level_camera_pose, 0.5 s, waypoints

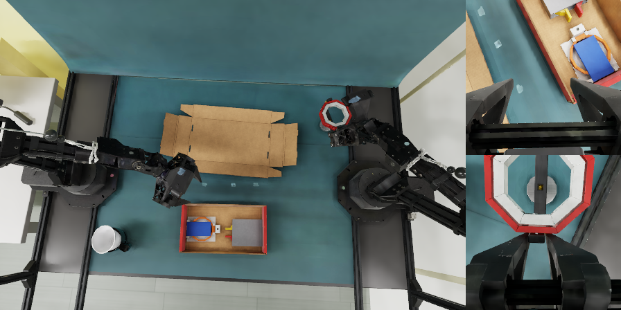R 354 925 305, -14 93 33, 95 3 31, 15. L -118 895 115, 56 78 -28, -44 0 -90, 64. Camera 1026, 0 97 24, 100 0 0
R589731326486593533595503531015 L471724279556578472456500410064

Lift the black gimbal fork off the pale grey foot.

R587728320484594530591502542000 L471724279556578472455500410064
